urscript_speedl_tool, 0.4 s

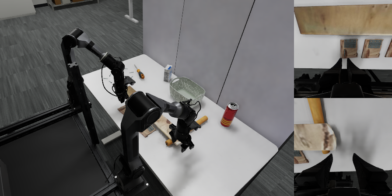R 158 767 523, -1 100 0, 57 0 -82, 56. L -144 765 833, 0 100 0, 60 0 -80, 13. Camera 840, 0 67 74, 100 -1 0

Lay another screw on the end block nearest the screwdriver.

speedl(in_tool([0.000, 0.000, 0.000, 0.00, 0.00, 0.00]), a=5) # right
rq_move(113) # right
speedl(in_tool([0.124, -0.036, -0.005, 0.00, 0.02, -0.17]), a=5) # left
rq_move(224) # left
